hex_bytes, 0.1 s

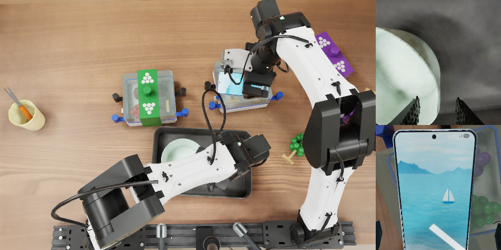R 160 793 380, -17 99 1, 12 1 99, 96. L 33 835 138, -23 97 10, 86 25 -45, 34. Camera 902, -1 95 30, 100 1 0

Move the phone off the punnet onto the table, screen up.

80380182A7F980180D0107FF80482A804808803A50
